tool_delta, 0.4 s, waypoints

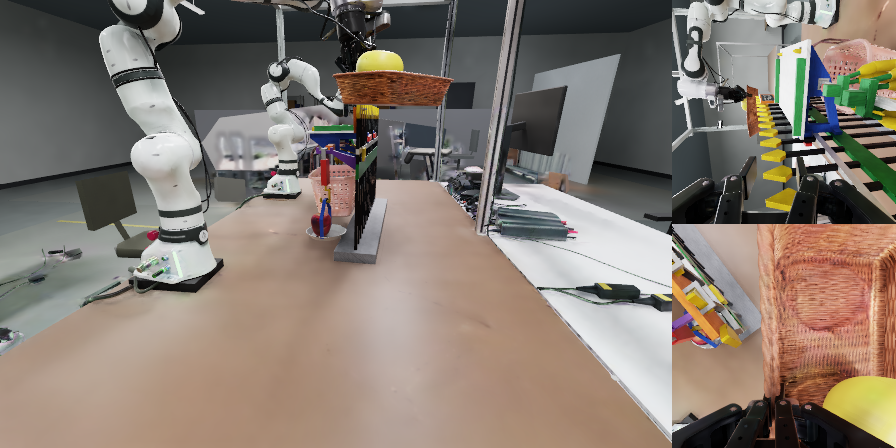R 59 -85 899, 13 98 -12, 68 -18 -71, 5. L 122 -44 1682, -3 21 -98, 1 98 21, 43. Camera 454, 0 32 95, 100 0 0

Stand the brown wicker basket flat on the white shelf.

R549376388499502480495 L499500501500500500501
